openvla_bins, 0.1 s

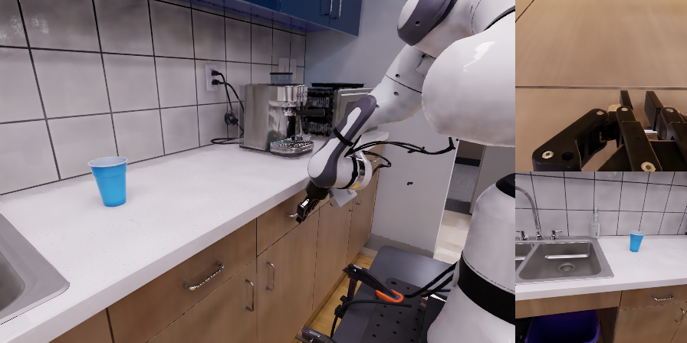R 154 163 1000, -32 80 51, -62 24 -75, 20. Camera 508, 0 -95 -31

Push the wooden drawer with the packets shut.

128 128 128 128 128 128 58
